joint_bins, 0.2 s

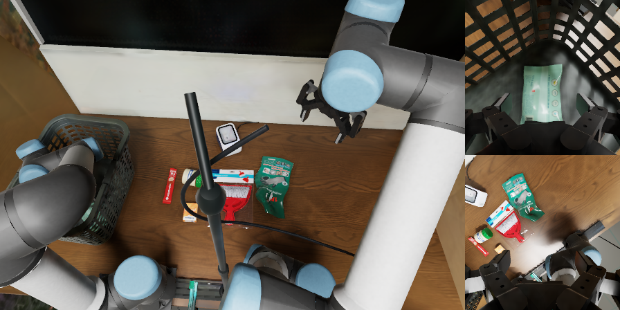R joints -200 -112 73 -51 -90 21, 276 -203 576, 0 0 -100, -66 -75 0, 85. L joints -147 -80 119 -102 -96 167, 239 537 99, -32 -32 -89, -73 68 1, 85. Camera -145 -12 1081, 55 2 -83, 5 -100 1

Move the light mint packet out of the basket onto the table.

128 128 128 128 128 128 255 127 129 127 131 129 131 255
